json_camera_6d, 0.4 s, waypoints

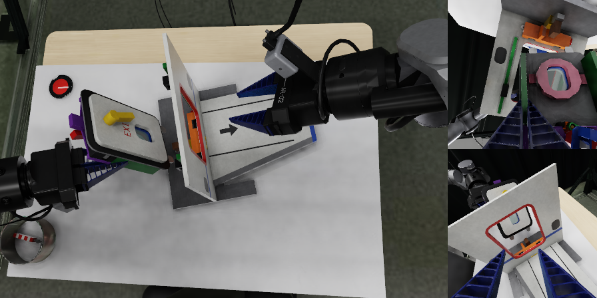R 24 -69 652, -86 6 51, 25 -83 50, 51. L -178 22 707, 95 -17 26, -28 -83 48, 8. Camera 856, -13 -21 -97
{"right": {"position": [0.024, -0.069, 0.652], "rotation": [-0.456, -0.557, -0.694, 0.246, -0.829, 0.503], "gripper": 0.051}, "left": {"position": [-0.178, 0.022, 0.707], "rotation": [-0.133, 0.529, 0.838, -0.278, -0.832, 0.481], "gripper": 0.008}}

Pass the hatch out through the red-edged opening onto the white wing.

{"right": {"position": [0.029, -0.051, 0.670], "rotation": [-0.228, -0.748, -0.624, 0.395, -0.656, 0.643], "gripper": 0.043}, "left": {"position": [-0.189, 0.014, 0.706], "rotation": [0.069, 0.705, 0.705, -0.325, -0.653, 0.685], "gripper": 0.000}}
